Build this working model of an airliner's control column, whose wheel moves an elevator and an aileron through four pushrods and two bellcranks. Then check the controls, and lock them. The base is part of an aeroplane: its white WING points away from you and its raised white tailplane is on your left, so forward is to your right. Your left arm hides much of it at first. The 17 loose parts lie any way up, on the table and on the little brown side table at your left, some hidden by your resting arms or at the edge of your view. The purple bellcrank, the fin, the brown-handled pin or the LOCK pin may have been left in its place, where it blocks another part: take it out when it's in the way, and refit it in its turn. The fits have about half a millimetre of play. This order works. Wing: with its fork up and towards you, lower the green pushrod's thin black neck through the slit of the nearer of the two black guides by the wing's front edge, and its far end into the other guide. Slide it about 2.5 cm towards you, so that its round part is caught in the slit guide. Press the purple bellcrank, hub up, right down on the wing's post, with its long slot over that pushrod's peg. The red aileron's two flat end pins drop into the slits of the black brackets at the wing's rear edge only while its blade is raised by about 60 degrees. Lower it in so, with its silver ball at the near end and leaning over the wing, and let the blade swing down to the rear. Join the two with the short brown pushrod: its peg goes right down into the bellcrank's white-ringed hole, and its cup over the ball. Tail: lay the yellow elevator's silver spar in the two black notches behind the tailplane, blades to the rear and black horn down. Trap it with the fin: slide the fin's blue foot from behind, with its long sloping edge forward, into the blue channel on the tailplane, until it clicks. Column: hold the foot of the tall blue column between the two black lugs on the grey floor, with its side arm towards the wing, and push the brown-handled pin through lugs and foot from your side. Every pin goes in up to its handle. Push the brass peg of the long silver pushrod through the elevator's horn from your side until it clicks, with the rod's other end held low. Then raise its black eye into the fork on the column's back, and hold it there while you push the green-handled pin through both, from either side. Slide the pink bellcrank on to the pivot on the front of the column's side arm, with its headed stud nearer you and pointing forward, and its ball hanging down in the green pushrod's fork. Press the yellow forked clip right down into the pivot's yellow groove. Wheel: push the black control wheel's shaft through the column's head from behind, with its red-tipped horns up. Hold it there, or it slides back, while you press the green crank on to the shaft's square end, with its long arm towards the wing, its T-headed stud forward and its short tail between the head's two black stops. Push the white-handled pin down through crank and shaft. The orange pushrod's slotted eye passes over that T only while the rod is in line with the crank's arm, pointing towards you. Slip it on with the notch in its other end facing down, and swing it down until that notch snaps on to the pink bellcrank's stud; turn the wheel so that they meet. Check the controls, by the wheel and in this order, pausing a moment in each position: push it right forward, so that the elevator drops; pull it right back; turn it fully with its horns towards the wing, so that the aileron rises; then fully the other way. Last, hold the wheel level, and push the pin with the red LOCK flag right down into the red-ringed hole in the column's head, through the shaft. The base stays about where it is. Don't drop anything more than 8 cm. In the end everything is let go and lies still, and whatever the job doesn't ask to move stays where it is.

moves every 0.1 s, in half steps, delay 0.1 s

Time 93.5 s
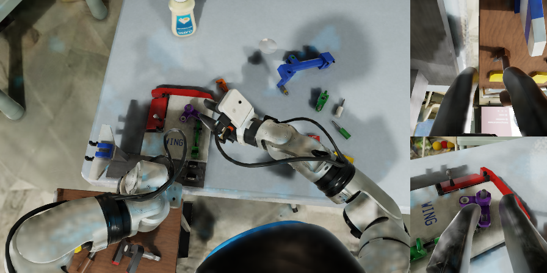C568 R499646321425538555557494582026e567628268 L456665281457590504496502400021e453599254

L497504497
L497502497
L497502497
hold
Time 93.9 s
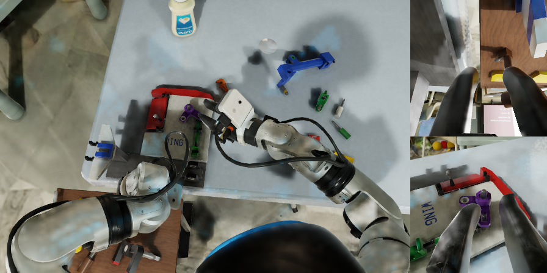C568 R499646321425538555557494582026e567628268 L456665281457590504495502400021e453599255

hold
hold
hold
hold
